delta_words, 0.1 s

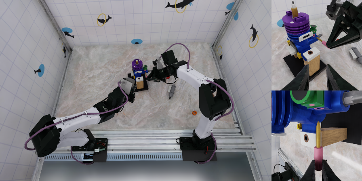R 41 799 530, -74 66 13, 68 73 12, 9. L -47 743 451, 46 29 84, 88 0 -48, 23. Camera 945, -4 87 49, 100 4 0

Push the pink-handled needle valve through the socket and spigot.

R down 1 away 4 tipaway 0 close 8 L right 0 tipaway 0 close 1
